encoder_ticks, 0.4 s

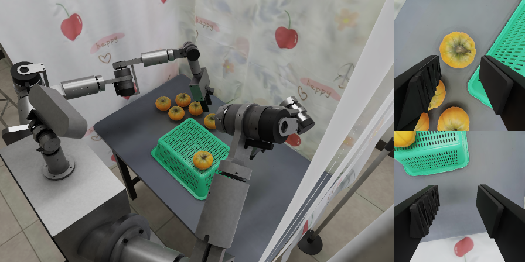R joints 42 85 71 68 45 61 -98, 499 -187 236, 4 21 -98, 99 -15 1, 47. L joints 0 83 -50 -22 -68 81 27, 622 181 122, 8 -31 -95, -84 -53 11, 46. Camera -75 -477 1065, 45 47 -76, 72 -69 0
2528,3013,2858,2826,2560,2748,933,47,2051,2991,1483,1801,1275,2964,2359,46

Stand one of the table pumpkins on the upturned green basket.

2528,3013,2858,2826,2560,2748,933,46,2092,2974,1472,1663,1318,2934,2335,46
